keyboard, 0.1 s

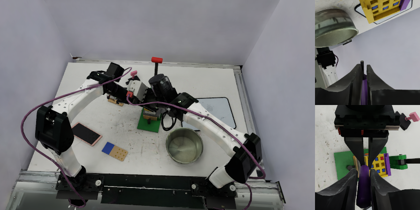R -48 686 453, -66 58 47, 33 -34 88, 15. L -62 737 478, 65 76 4, 33 -33 88, 6. Camera 935, 1 84 54, 100 -1 0

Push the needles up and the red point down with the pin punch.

R> r1 w1 x15 L> d1 s1 z20
